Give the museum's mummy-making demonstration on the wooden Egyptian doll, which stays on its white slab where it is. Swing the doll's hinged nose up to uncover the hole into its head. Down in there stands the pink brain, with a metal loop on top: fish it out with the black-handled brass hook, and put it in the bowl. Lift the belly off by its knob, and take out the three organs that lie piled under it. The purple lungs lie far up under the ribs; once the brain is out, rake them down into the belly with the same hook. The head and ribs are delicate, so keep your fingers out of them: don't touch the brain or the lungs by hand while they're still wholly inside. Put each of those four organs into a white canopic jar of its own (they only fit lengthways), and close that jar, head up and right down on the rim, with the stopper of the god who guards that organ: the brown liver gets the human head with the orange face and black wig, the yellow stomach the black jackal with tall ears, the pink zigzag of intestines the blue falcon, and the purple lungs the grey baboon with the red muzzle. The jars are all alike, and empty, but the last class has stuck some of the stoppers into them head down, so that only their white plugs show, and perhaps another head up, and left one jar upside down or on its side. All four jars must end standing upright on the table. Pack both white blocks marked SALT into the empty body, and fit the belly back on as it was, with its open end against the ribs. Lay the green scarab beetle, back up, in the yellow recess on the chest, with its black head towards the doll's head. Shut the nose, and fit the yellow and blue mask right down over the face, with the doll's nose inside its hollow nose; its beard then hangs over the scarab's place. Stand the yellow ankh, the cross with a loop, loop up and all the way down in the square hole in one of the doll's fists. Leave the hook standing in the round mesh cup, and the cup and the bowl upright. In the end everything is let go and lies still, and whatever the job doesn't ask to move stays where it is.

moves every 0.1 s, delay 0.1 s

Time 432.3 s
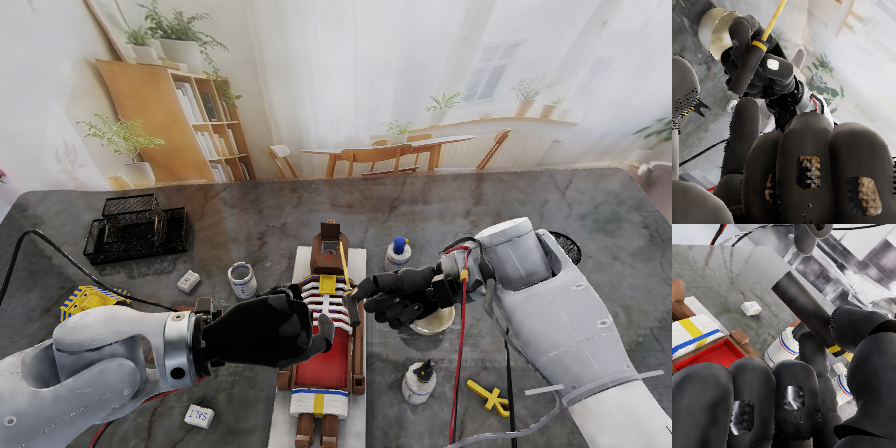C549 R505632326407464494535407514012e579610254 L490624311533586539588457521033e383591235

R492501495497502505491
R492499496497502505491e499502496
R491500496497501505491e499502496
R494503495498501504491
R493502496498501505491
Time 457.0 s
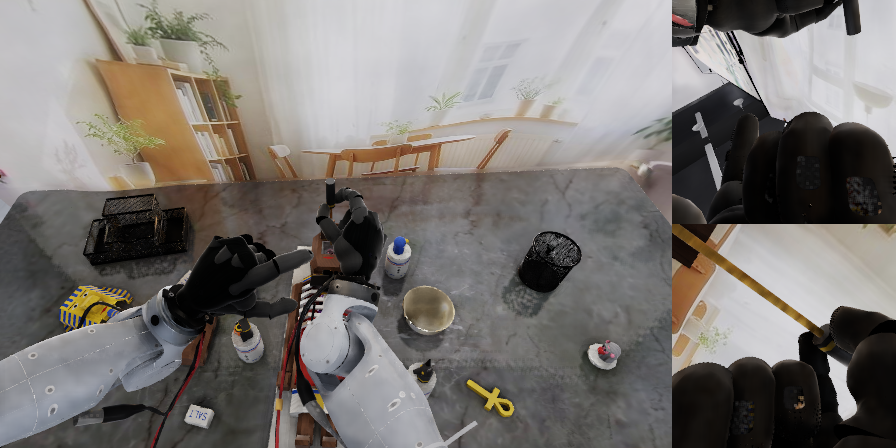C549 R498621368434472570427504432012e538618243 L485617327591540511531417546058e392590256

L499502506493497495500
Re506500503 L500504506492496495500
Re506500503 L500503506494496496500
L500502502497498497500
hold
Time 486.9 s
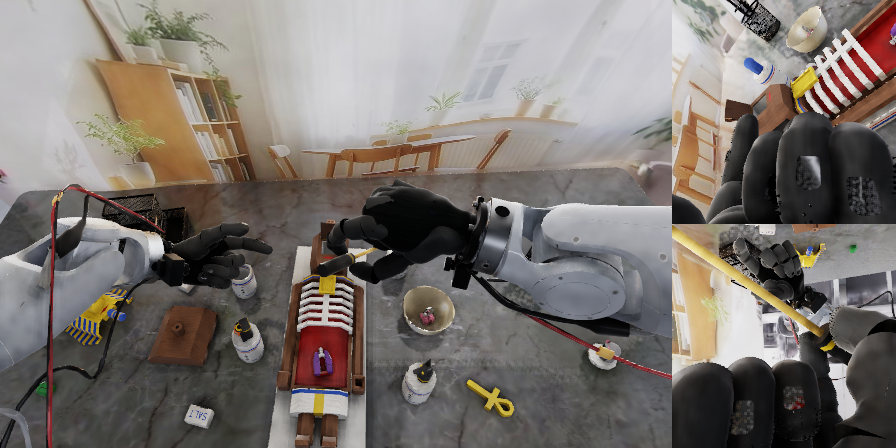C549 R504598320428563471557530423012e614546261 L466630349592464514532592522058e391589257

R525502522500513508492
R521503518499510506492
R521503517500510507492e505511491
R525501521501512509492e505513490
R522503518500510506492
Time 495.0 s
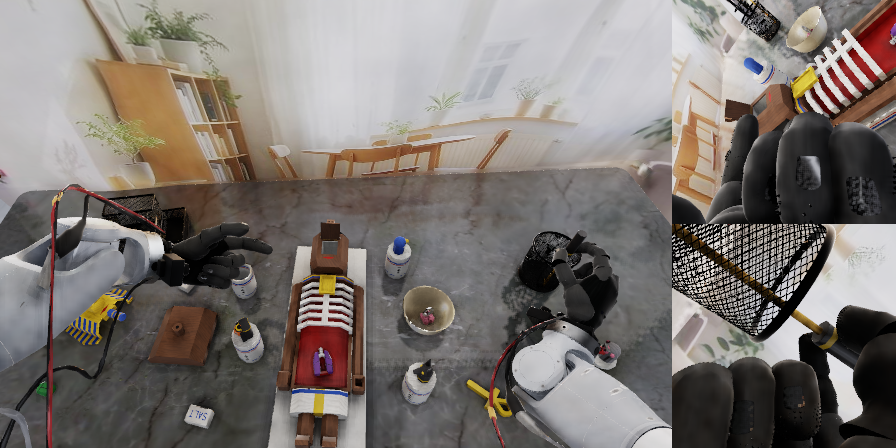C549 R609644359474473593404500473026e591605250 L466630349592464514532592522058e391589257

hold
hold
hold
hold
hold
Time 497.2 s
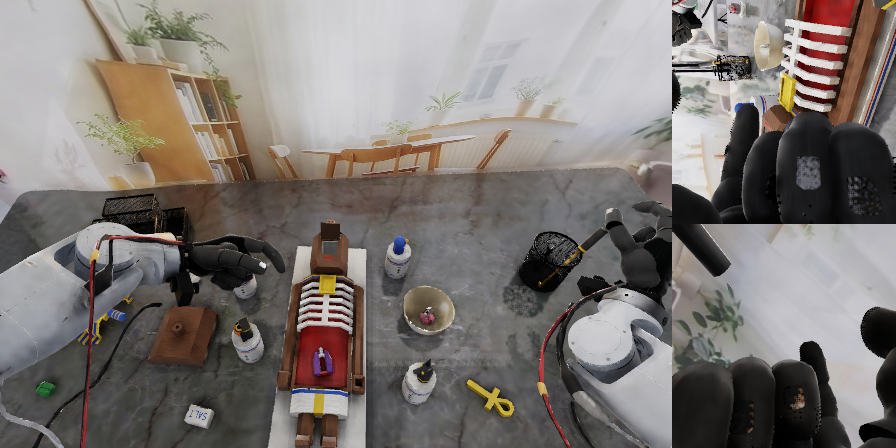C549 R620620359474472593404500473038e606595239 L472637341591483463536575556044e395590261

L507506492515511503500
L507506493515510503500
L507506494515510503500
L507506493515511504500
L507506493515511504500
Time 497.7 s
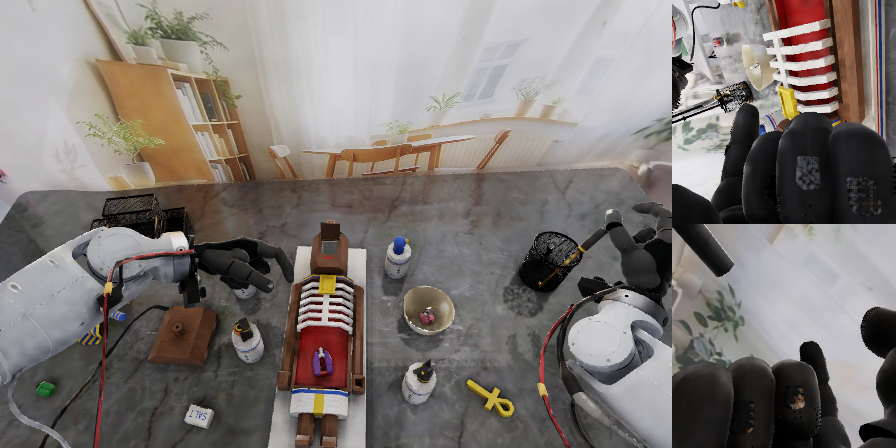C549 R620620359474472593404500473038e606596239 L475640337583502444543561566044e397590263

L508505493515510503500
L508505493515510503500
Re497504497 L508505492515511503500
Re497505497 L509505492515511503500
L509505492515511503500
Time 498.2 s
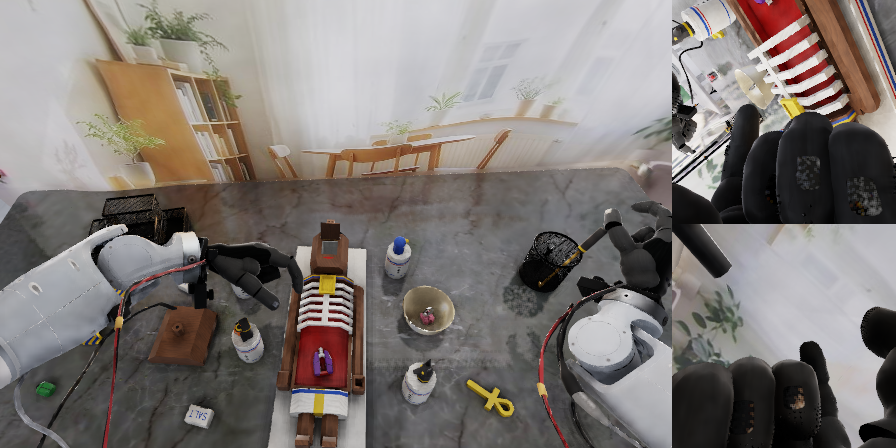C549 R620620359474473593404500473038e606596239 L478644333568528433554543572044e398590265

L509504491514511503500
L509504492515511503500
L509504492515512503500
L509504491515512503500
L509504491515511503500
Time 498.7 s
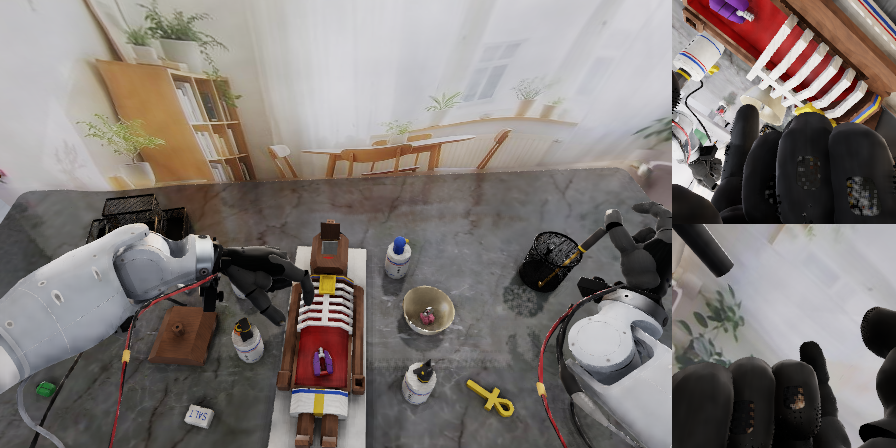C549 R620620359474473593404500473038e605597238 L481647330552551431566528570044e399590266

L509504491514511503500
L508505490514511503500
L509505490515511502500
L509505489515511502500
L508505490514511503500
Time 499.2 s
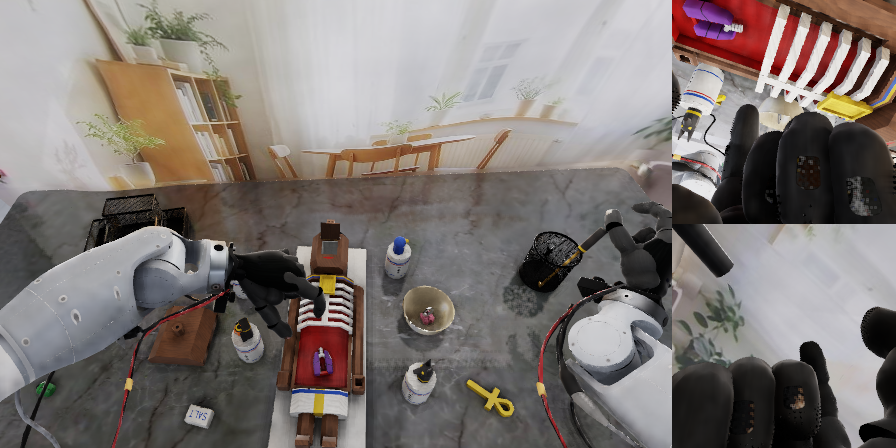C549 R620620359474473593404500473038e605597238 L485650326535572440577514562044e399590265

L508505490514511503500e498495502
L509505490514511503500e497494503
Re497504497 L508505490515511504500
Re497504497 L508505490515511503500
L508504490514511503500
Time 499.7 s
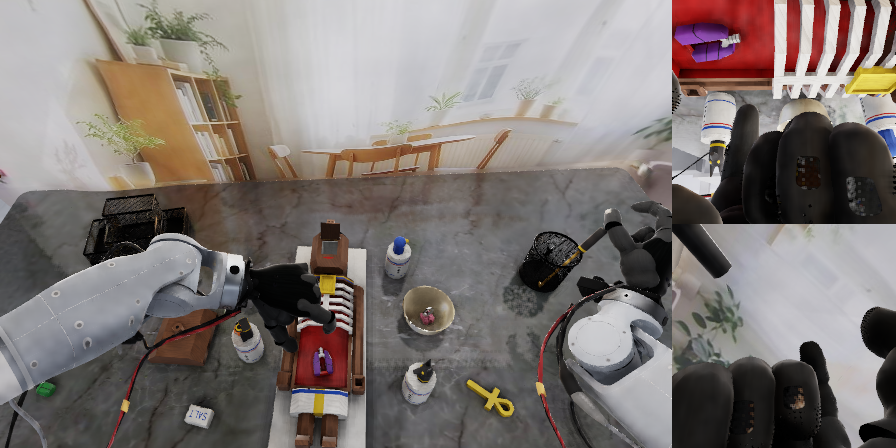C549 R620620359474473593404500473038e605597238 L488653322519588457588504548044e398589265

L508506490514511503500
L508505490515511503500
L508505490515511503500
L508504490513510503500
L507503491510509502500e498495503
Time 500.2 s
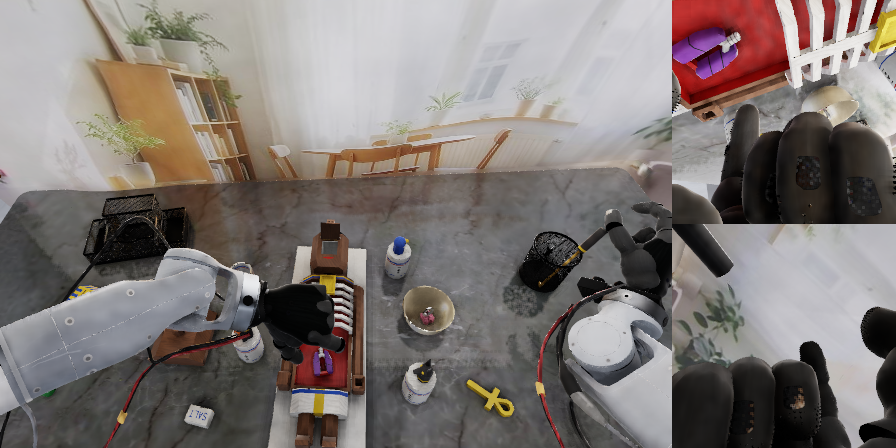C549 R620620359474473593404500473038e605598237 L492656318507598480595500531044e398589265

L505503493509507502500e498495503
L504504494509507502500
L505503493509507502500
L505503494509507502500
L504501495506505501500
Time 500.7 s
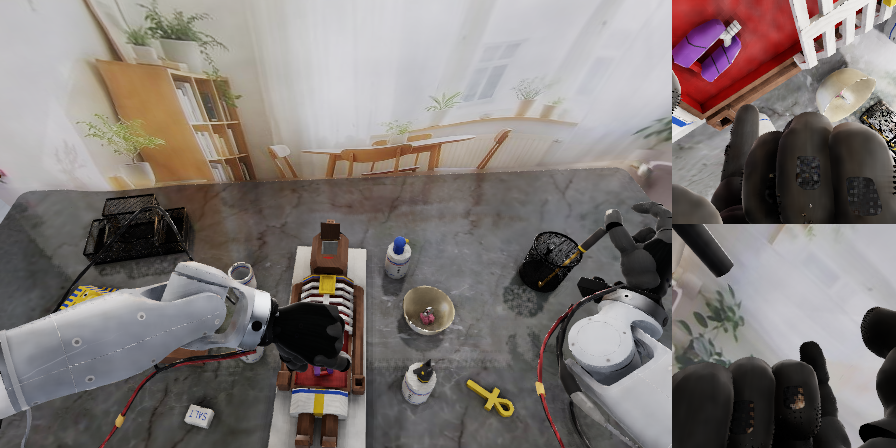C549 R620620359474473593404500473038e605598237 L494658315502600495598499520044e397588266

L502500497502502500500
hold
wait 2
L499506500
L499512500501500501500
L498515500
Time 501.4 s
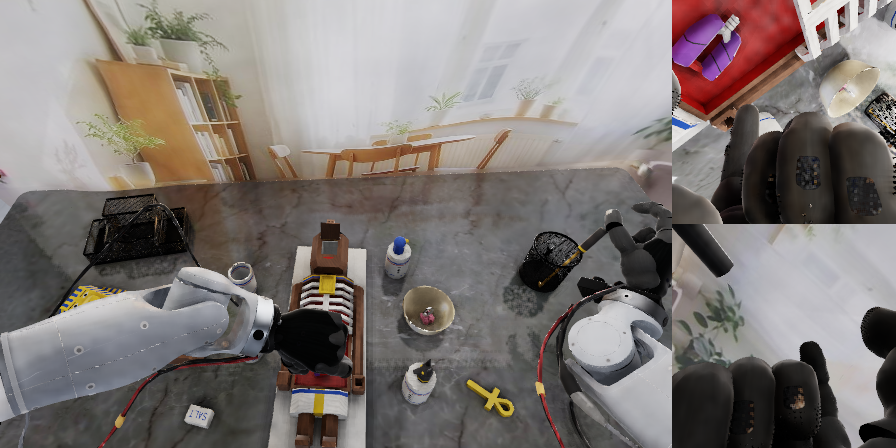C549 R620620359474473593404500473038e605598237 L494660314501600501599499515044e397588266

L500509499
L500507499
L500507499
L499509499
L500508500
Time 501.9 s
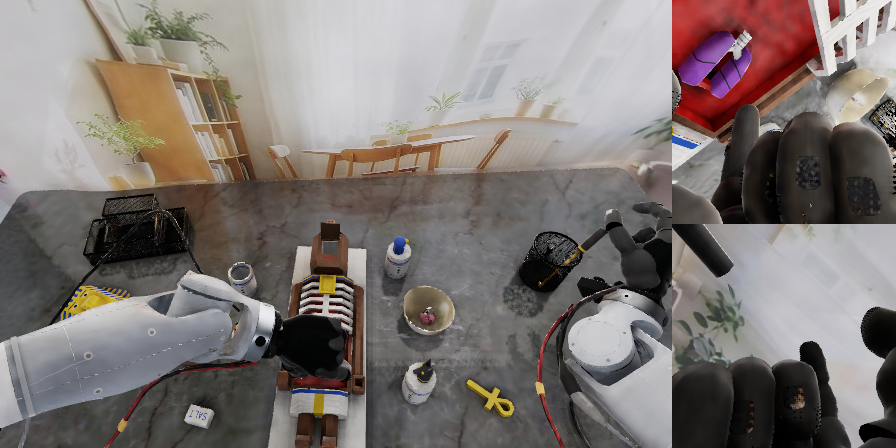C549 R620620359474473593404500473038e605598237 L494663314500600501599500515044e398589266

L500508499
L500508499
L500507499
L500504499
L500502499
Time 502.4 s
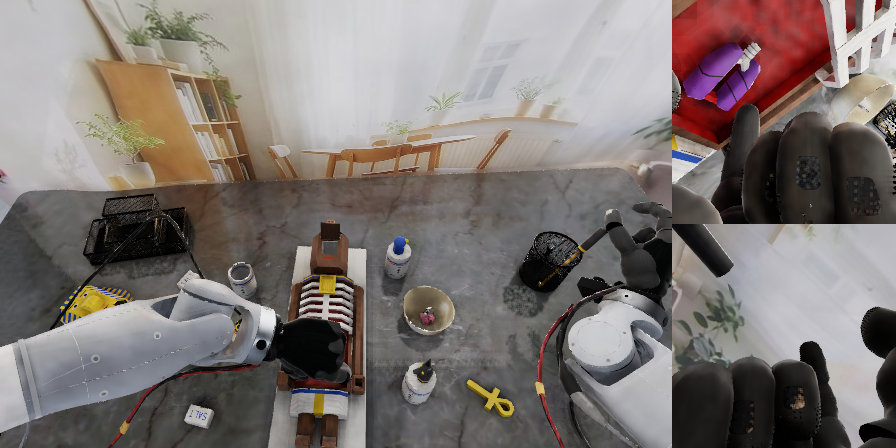C549 R620620359474473593404500473038e605598237 L494666315500600501599500515044e399590266

L500502499
L500502499
L500502499
L500502499
L500502499
L500502499
L500502499499500500464
L500502499499500500464
L500501499500500501485
L500501499500500500485
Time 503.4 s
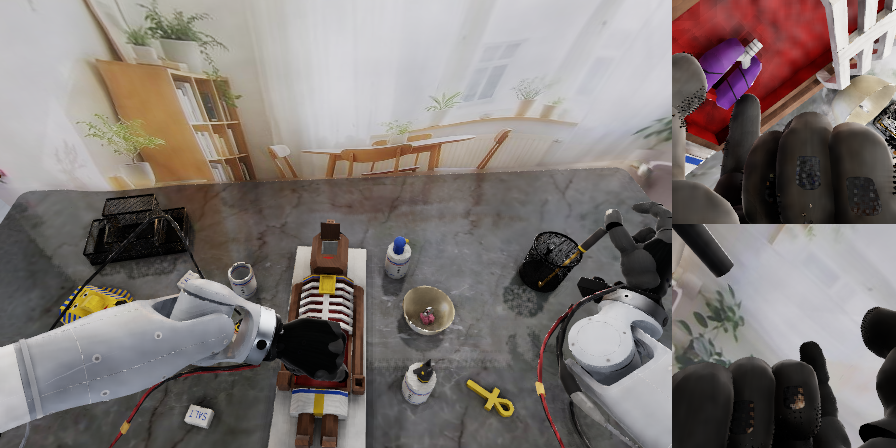C549 R620620359474473593404500473038e605598237 L494667315500600501599500516027e399590266

L500501499500500500485
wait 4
L500493500
L500485500
L501479501
L501477502
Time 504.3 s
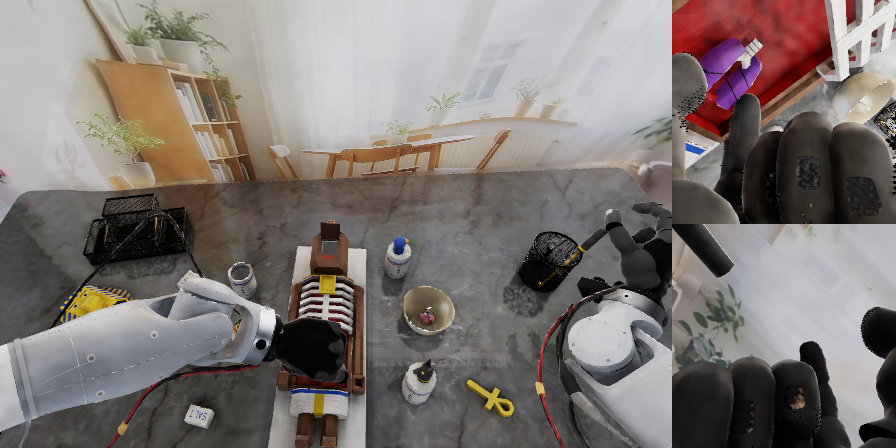C549 R620620359474473593404500473038e605598237 L494665314499600500599501516027e399589266

L501486502
L501493502
L500497501
L500497501
L501497501
L501497501
L501497501
L501498501
L501498502
L501498502
L501497502
L500497501
L500497501
L501497501
L501497502
L501498502
L501498502
L501497501
L501497501
L501497501
L501498502
L501498502
L500498501
L500498501
L500498501
L501498501
L501498501
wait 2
L501497501
L500496500
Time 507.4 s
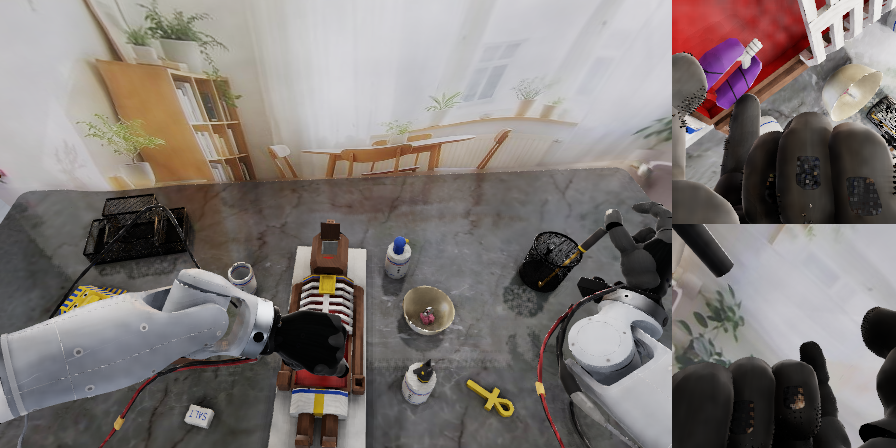C549 R620620359474473593404500473038e605598237 L494660314499600501599500516027e397587265

L500495500
L499495501500499500490
L496492504498495496490
L494489507496492493490
L491488509495488490490
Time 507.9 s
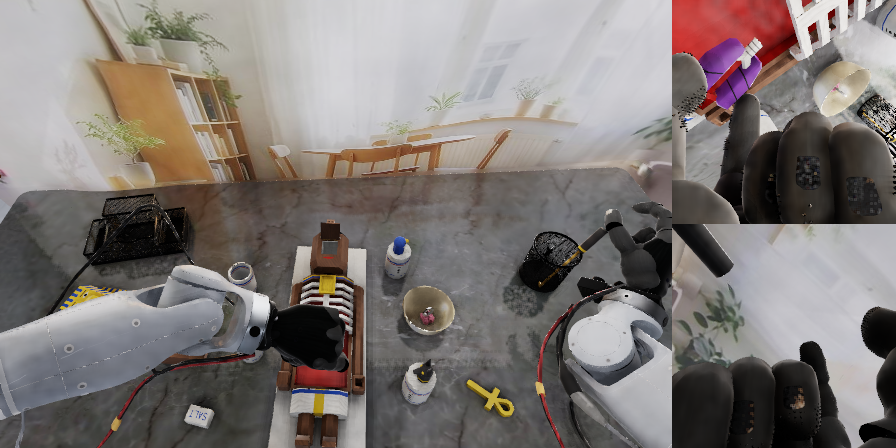C549 R620620359474473593404500473038e605598237 L493656315503600499598497520027e395587264

L490486509495486488490
L488487509495486488490
L489487509495487488490
L490487509494487488490
L490487509494486488490
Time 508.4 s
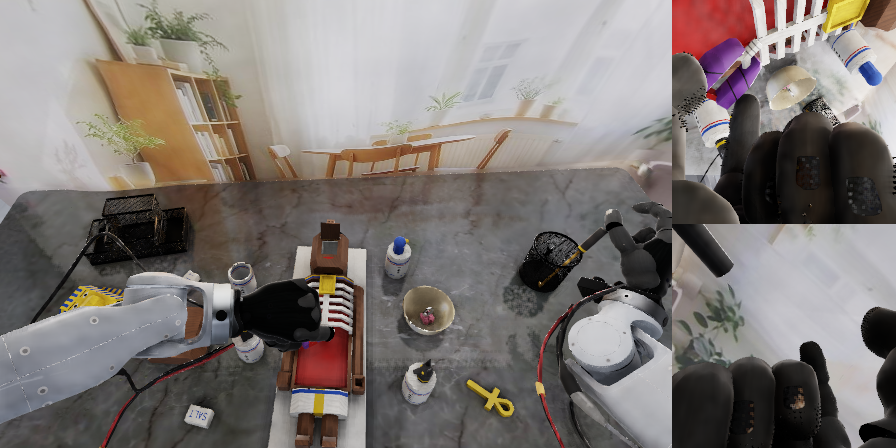C549 R620620359474473593404500473038e605598237 L489648320526596493588480543027e390586257

L489489510495486488490
L488491510494486488490
L487496512494486488490
L485500513495486488490
L484504514494486489490
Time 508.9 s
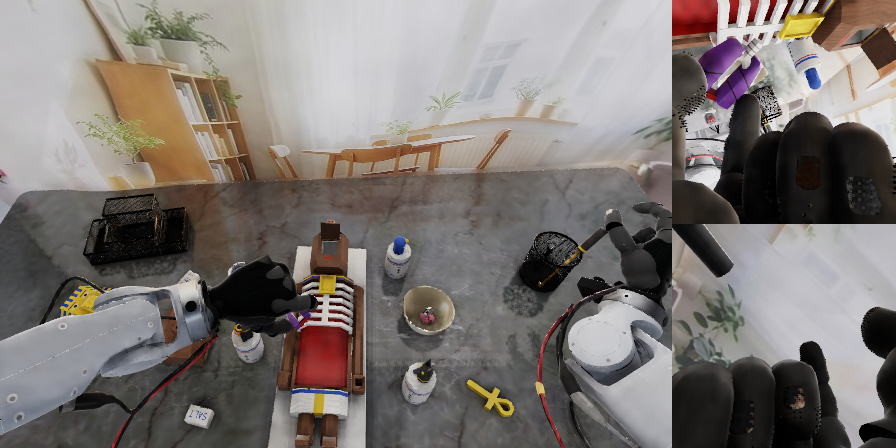C549 R620620359474473593404500473038e605598237 L484643326549587493568467566027e387587251

L484504515494486489490
L484504515494486488490
L485504514494486488490
L485505514494486489490
L486503515494486488490
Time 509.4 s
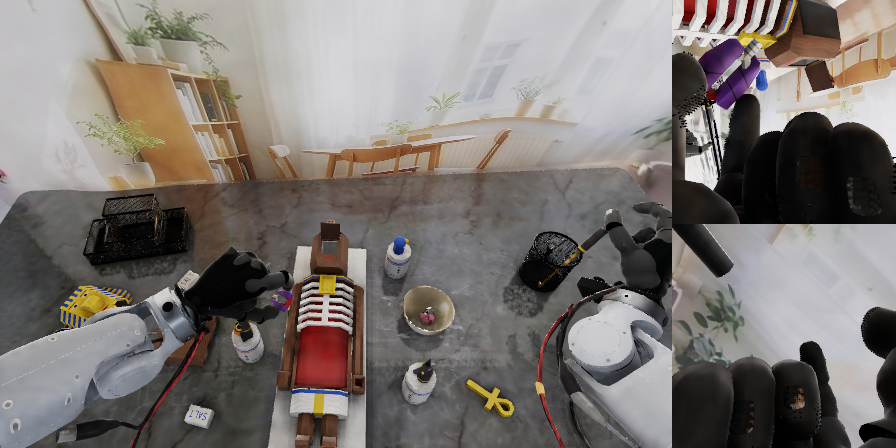C549 R620620359474473593404500473038e605598237 L476643334568574499541463583027e387591247

L485503515494486488490
L485504514494486488490
L486504514494486488490
L486504514494486488490
L486503515495486489490
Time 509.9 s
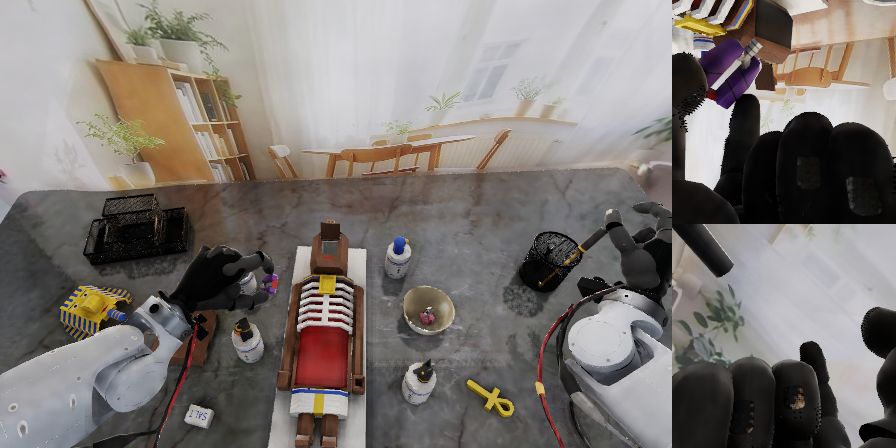C549 R620620359474473593404500473038e605598237 L470643341580559510514466593027e389595244

L486503514495486489490
L486502514494486488490
L486503514494486488490
L486502515494486488490
L486503515494486488490
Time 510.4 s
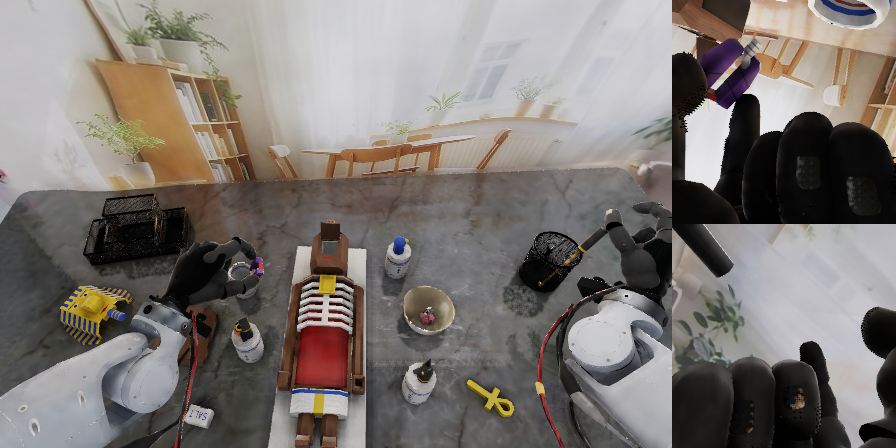C549 R620620359474473593404500473038e605598237 L462643350587540528480477595027e393600242

L486502515495486488490
L487502514495486488490
L492502508496492493490
L493503507497493494490
L491504508496491493490
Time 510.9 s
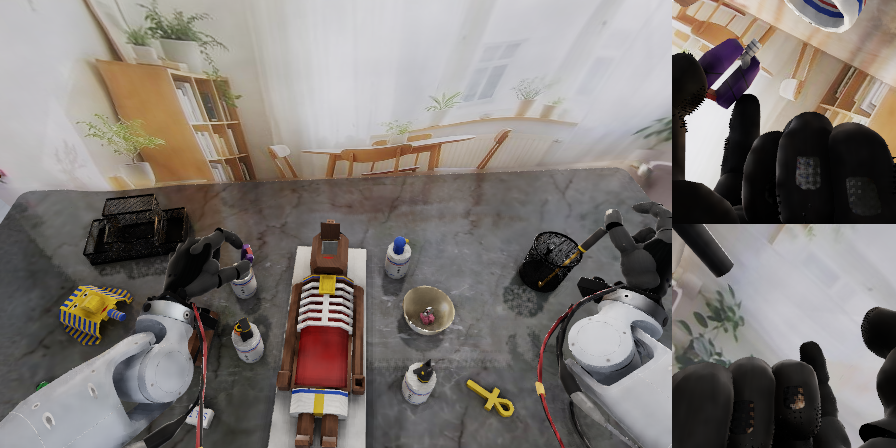C549 R620620359474473593404500473038e605598237 L456643356586527543458491590027e398604241

L492505507497492494490
L494506504498495497490
L496509502499498498490
L497510500499499499490
L497510500499498499490
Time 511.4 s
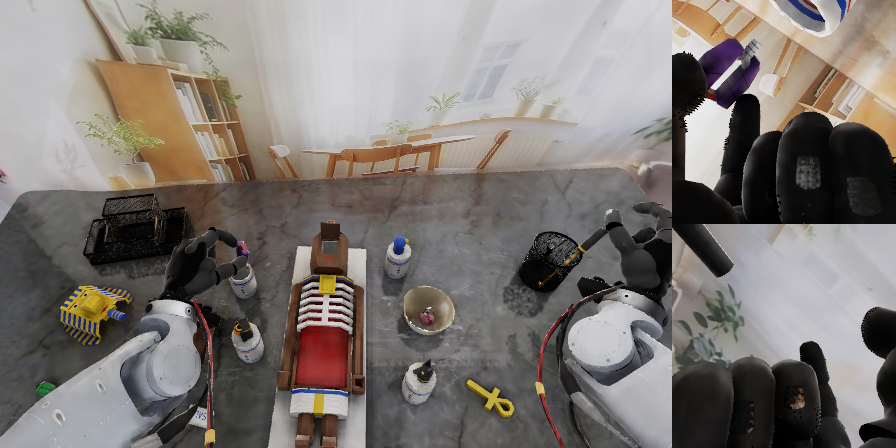C549 R620620359474473593404500473038e605598237 L454645359584522549450497587027e401607241

L497509500
L498509500499498499490
L498506500
L499503500
L498502500
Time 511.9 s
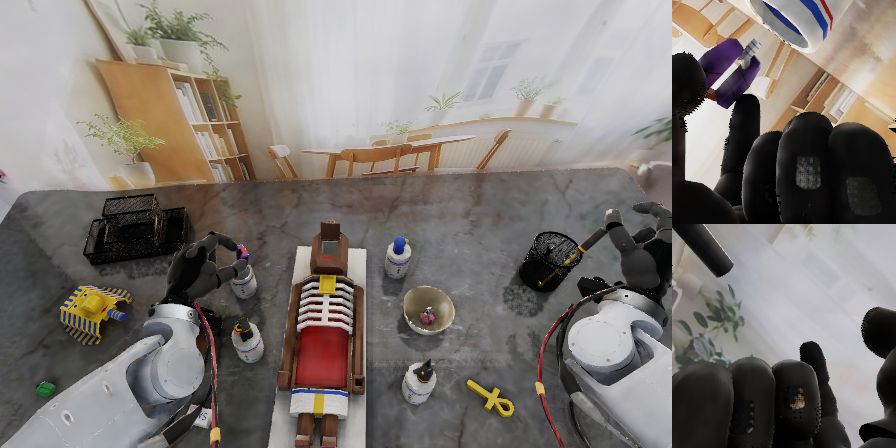C549 R620620359474473593404500473038e605598237 L453648359583521551448499585027e403608241

L498502500
L499502499
L499502499
L499502499
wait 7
L499506499
L498511498
L499514497
L500513498
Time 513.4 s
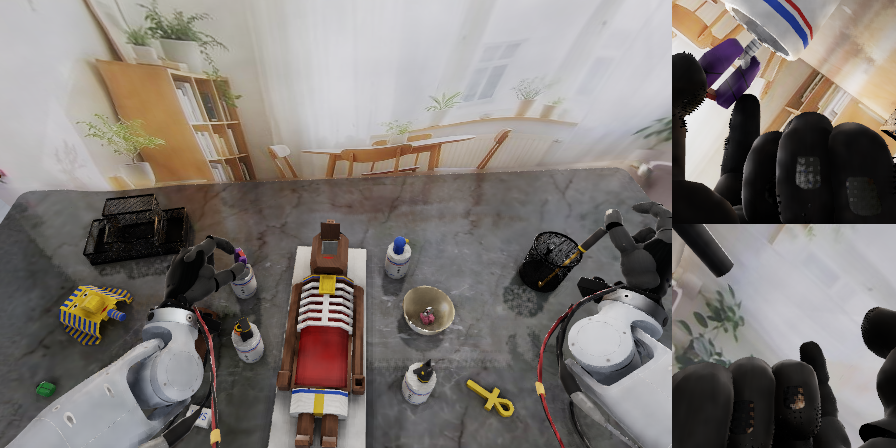C549 R620620359474473593404500473038e605598237 L452651359583521552447499585027e403608241

L501511498
L501506499
L501505499
L501506500
L501508500
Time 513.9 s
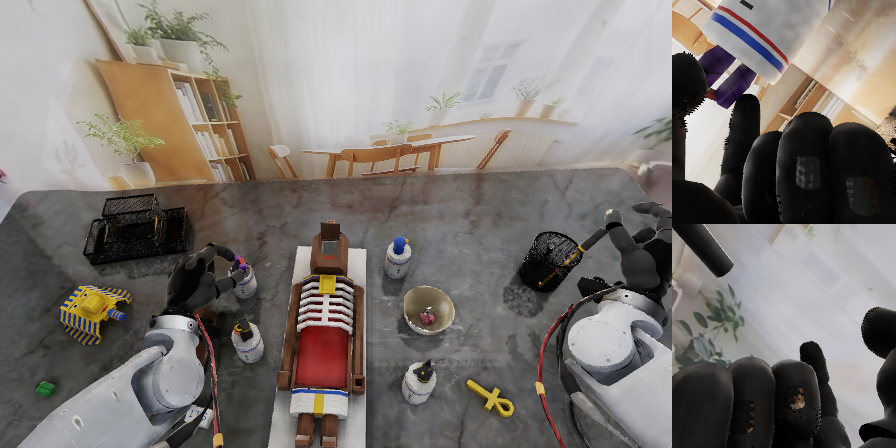C549 R620620359474473593404500473038e605598237 L451656358583521552447499585027e405609241

L501507500
L501504500
L502501500
L502499500
L502499500
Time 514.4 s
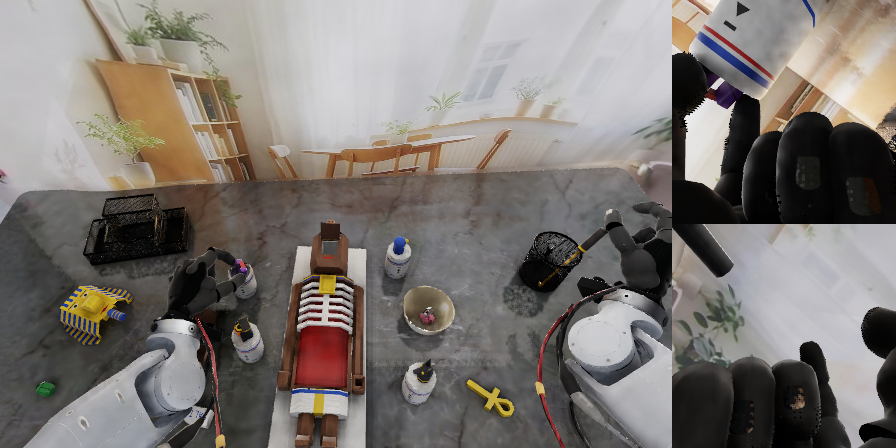C549 R620620359474473593404500473038e605598237 L451658358583521552447499585027e406610241

L502499500
L502500500
L502500500
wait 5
L501499500500500500520
L500499500500500500520
L500500500500500500514
hold
hold
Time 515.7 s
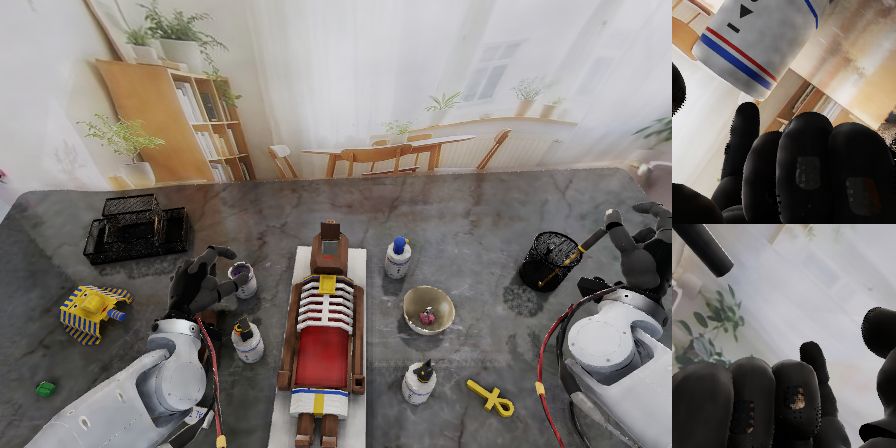C549 R620620359474473593404500473038e604598237 L451658358583521552447499585041e406610242

hold
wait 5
Re492510494
Re482520488
R504502498e476525486
R505502497e473524488
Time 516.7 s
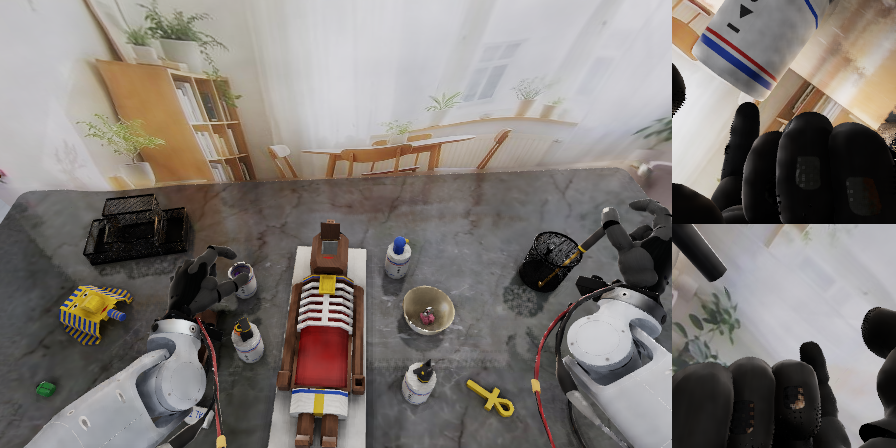C549 R619620360472473592404501471038e600603235 L451658358583521552447499585041e406610242

R505501497e472523490
R505501498e470521493
R505501498e468520496
R505501498e467518498
R505501497e466516501
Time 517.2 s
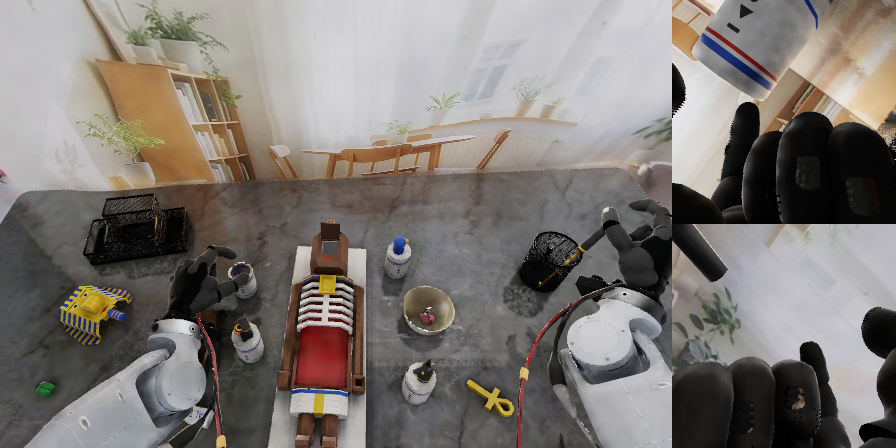C549 R619620360473473592404501472038e586613231 L451658358583521552447499585041e406610242

R505500497e473511502
R504499498
R502498500
hold
hold
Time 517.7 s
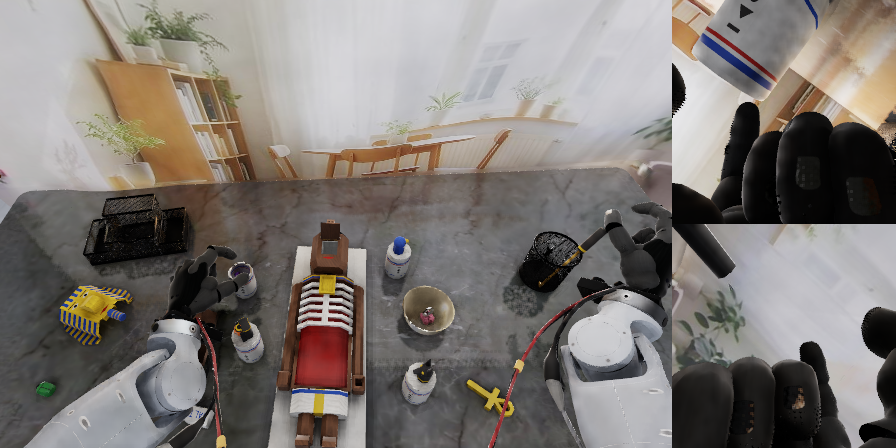C549 R620621359474473593404499473038e577617232 L451658358583521552447499585041e406610242

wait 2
R501507492494497495507 L501491501
R502515485488494491507 L502482502
R504519480486493489500 L499476502
R503518480486492489500 L495477500
R503518480486492490500 L483477499
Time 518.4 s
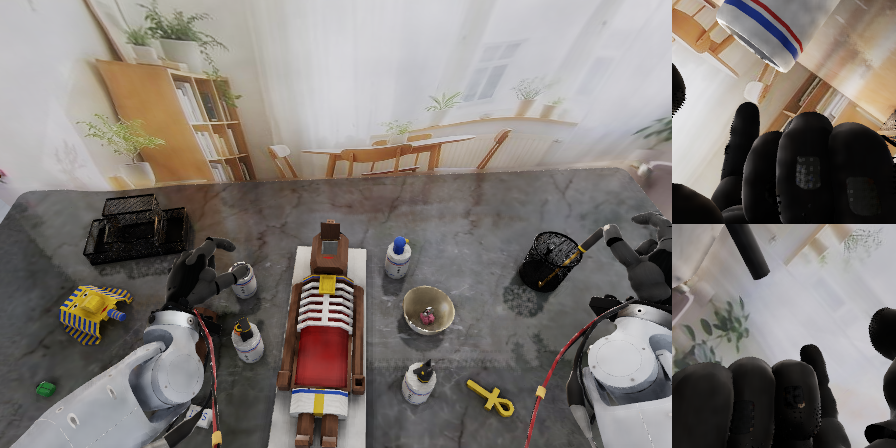C549 R621626354464490593407506465044e583615224 L451652358583522552447499585041e403608241

R503517481487493490500 L474477499
R502511487491496493500 L479485500
R501510489492496494500 L479487499
R501511488491495493500 L474485498
R502511488491495493500 L471484499
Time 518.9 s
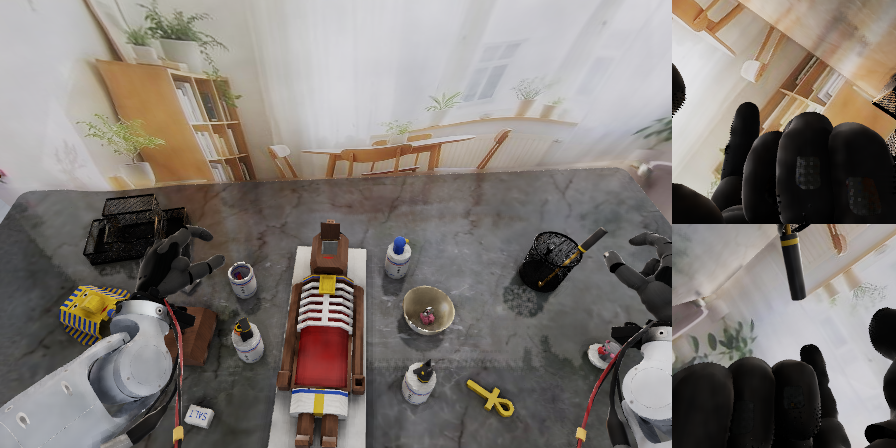C549 R621633347455513588412510454044e591610215 L441643358583521551448499585041e395603238

R502512487491495493500 L473483499
R502513486490494492500 L471483498
R502512487490495493500 L472484499
R502513486489495492500 L485491499
R501515484487493490500 L497497499
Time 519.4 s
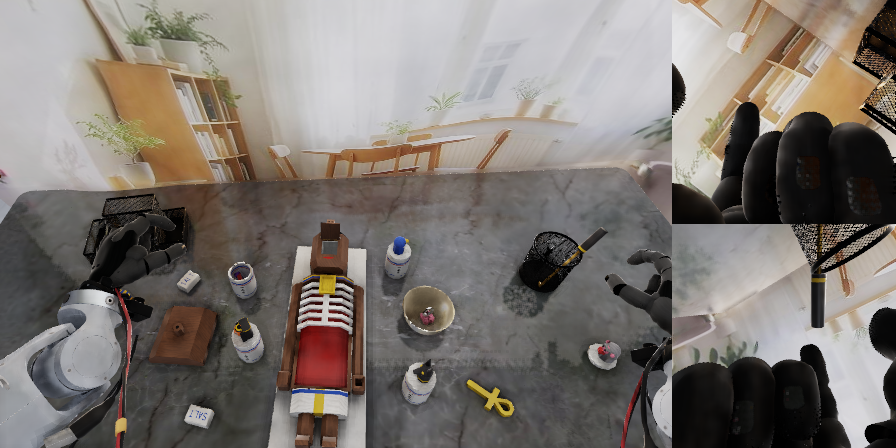C549 R622639342450530581417512445044e597605210 L428636358583521552447499585041e387596235

R502517481486492489500
R502517481486492489500
R502518481486492490500
R502518482486492490500
R502518481486492489500
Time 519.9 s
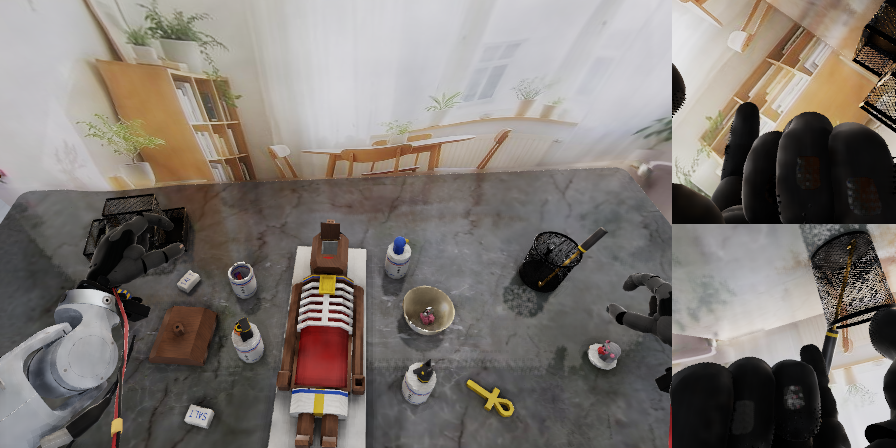C549 R623648332449559562429511431044e605595205 L427635358583521552447499585041e387595234

R502517482486492489500
R501510489491496494500
R501508490493496495500
R500511489492495494500
R501511489491495493500
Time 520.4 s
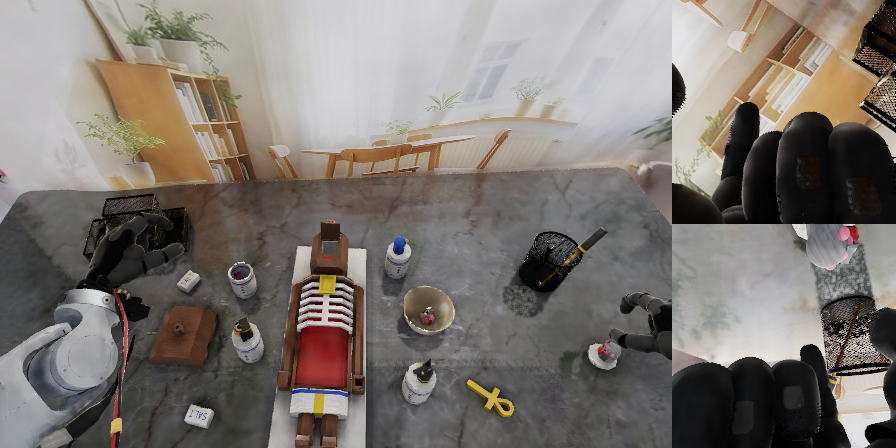C549 R624655325453576545437507422044e610588205 L427635357583521552447499585041e387595234

R499506493495497496500
R499505494496497497500
R499506494495497497500
R499506494495497496500
R499506495496497497500
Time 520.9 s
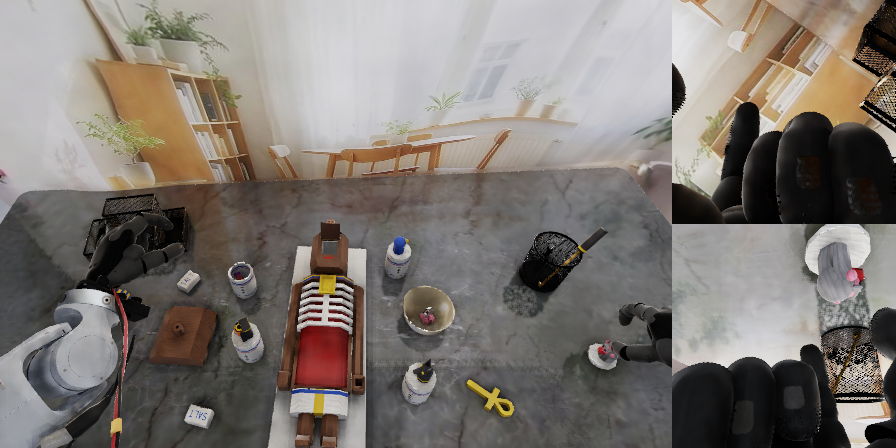C549 R624658322456583535442503419044e613584205 L427635357583521552447499585041e387595234

R499506494496497497500
R500506494495498497500
R500505495496498497500
R499502498
hold
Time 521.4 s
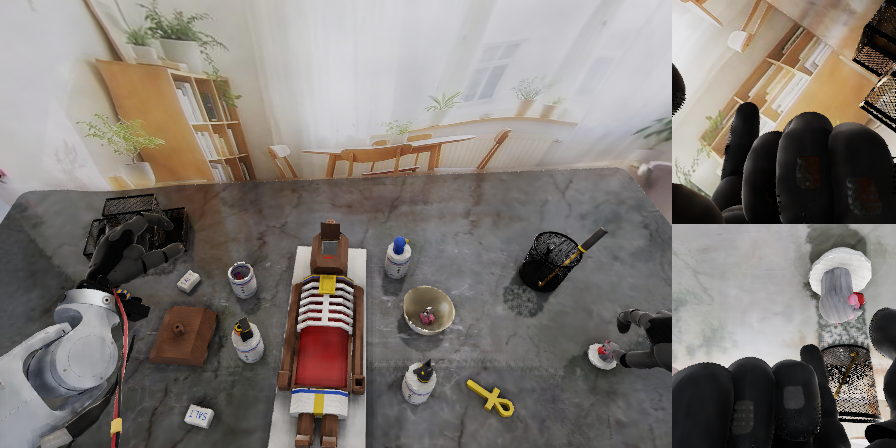C549 R624660320459587528445501417044e614582206 L427635357583521552447499585041e387595234

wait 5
R499508500500504501500
R498514501500506501500
R497515501500506501500
R498511501500504501488
R498509501500502501488
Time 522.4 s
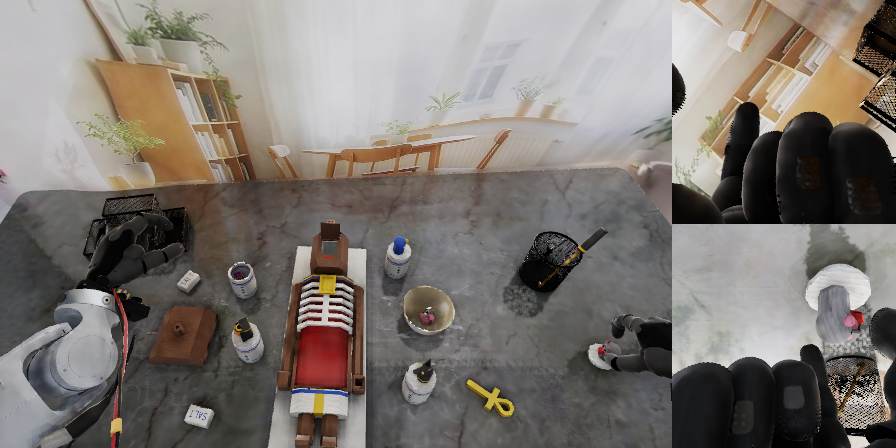C549 R623664320461587530440501420044e613585206 L427635357583521552447499585041e387595234

R499508501500501500495
R499507502
R499507502
R499507502
R499505501
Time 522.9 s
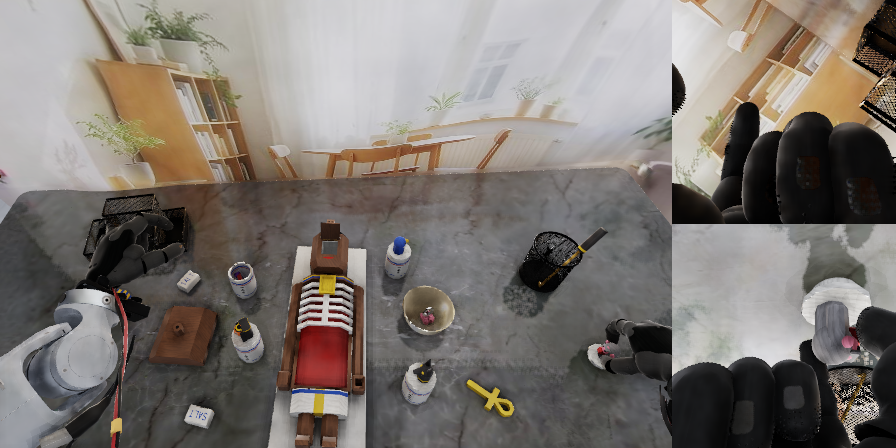C549 R623669320462587530439500421034e611588208 L427635357583521552447499585041e387595234

R499503501
hold
hold
hold
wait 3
R500500500500501500466
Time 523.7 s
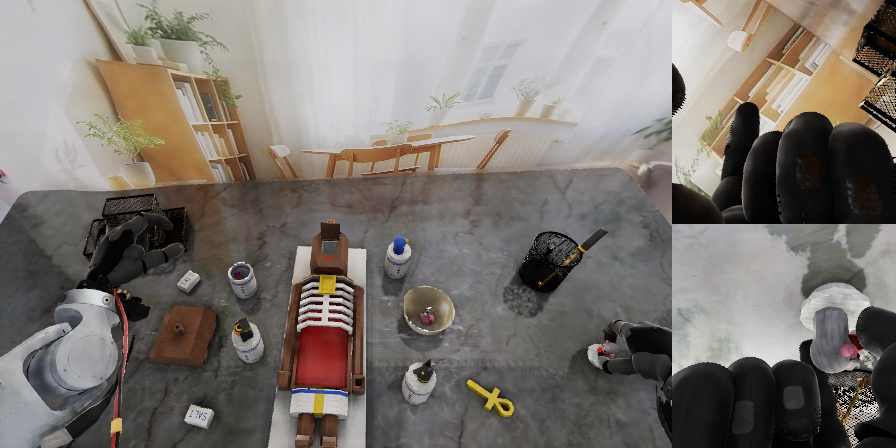C549 R622670320461587530439500421034e611589208 L427635357583521552447499585041e387595234

R500500500500501500466
R499500500500500500478
R499500499500500500478
R499500499500500500478
hold
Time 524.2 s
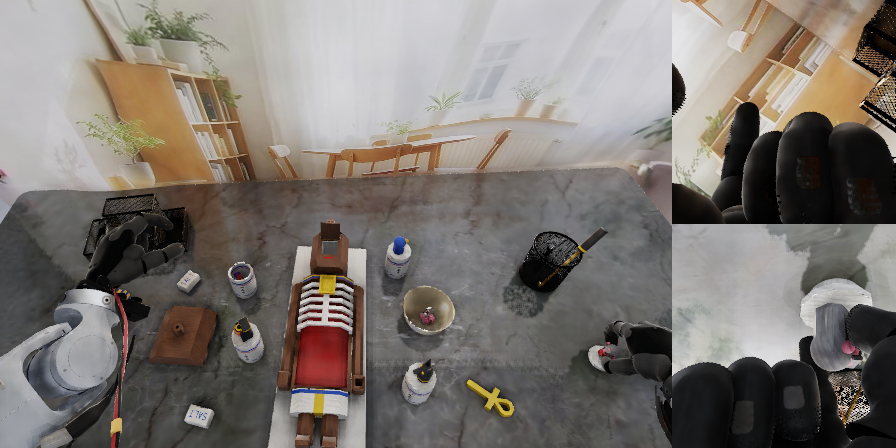C549 R622670320462587531438501421025e611589208 L427635357583521552447499585041e387595234

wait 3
R500494500
R500488500
R499483501
R499481501
R489475503500497500490
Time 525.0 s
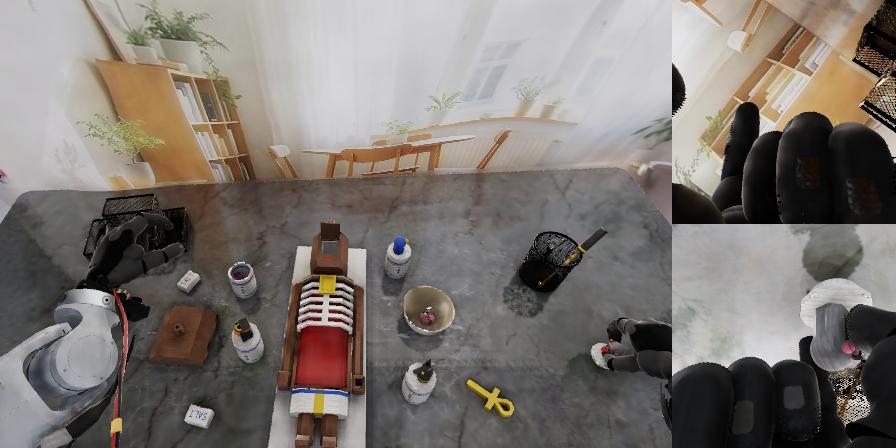C549 R622665320462587531438501421025e612586206 L427635357583521552447499585041e387595234

R481469505500495500490
R470462508501493500490
R465460509500492500490
R462470510500492500490
R464480510501493500490
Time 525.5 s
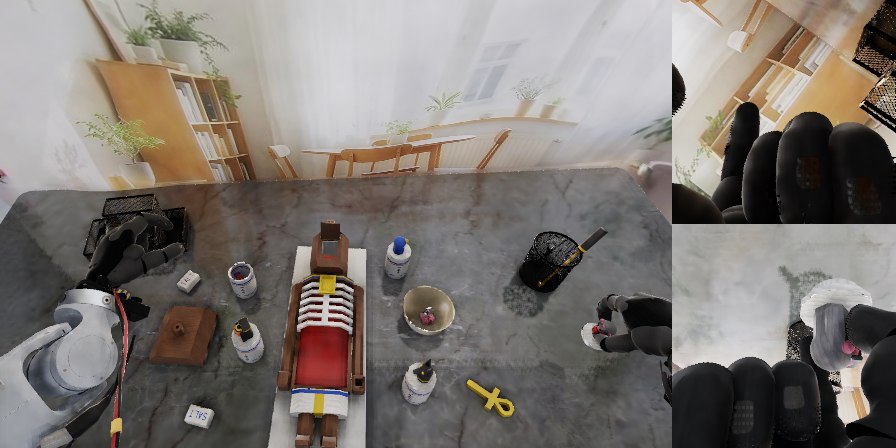C549 R609650323459587527446500416025e615580205 L427635357583521552447499585041e387595234

R467487508500493500490
R466492509500493500490
R465496510500494500490
R462498509500494500490
R476497507501496500490
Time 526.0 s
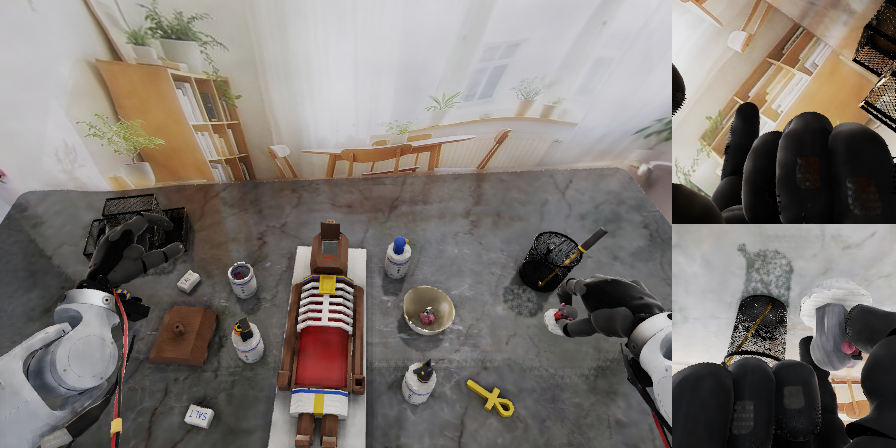C549 R593646327456587522455500411025e616579209 L427635357583521552447499585041e387595234

R476498507500496500490
R470499508500495499490
R462498510501494500490
R476498507501496501490
R476498507500496501490
